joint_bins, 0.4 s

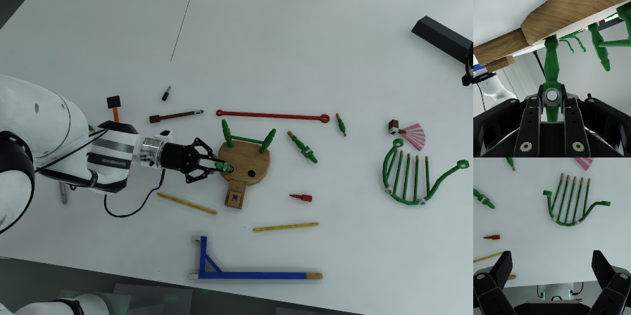R joints 0 -3 -2 -92 -1 89 4, 539 -419 391, -3 -1 -100, -8 -100 2, 87. L joints -26 23 16 -134 -95 89 -2, 438 90 94, -5 -100 -5, 93 -6 36, 23. Camera 140 8 756, 45 5 -89, 14 -99 1

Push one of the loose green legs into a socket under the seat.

128 128 128 128 128 128 128 254 128 127 129 128 128 127 127 0
